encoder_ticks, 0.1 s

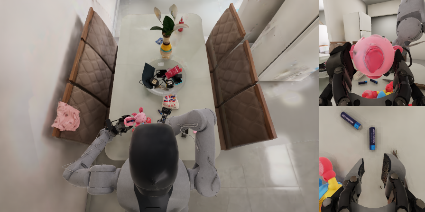R joints 35 -91 -54 -112 127 24 -42, 394 -54 64, 50 -4 -86, -30 -94 -14, 31. L joints 81 -39 -56 -89 70 -40 69, 347 180 226, 31 -80 52, -93 -36 0, 67. Camera 44 -36 1237, 38 1 -93, 0 -100 -1
2451,1007,1438,774,3496,2316,1569,31,2964,1599,1416,1037,2841,1596,2832,67

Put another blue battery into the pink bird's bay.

2447,1006,1436,778,3494,2314,1569,30,2964,1599,1416,1037,2841,1596,2832,27
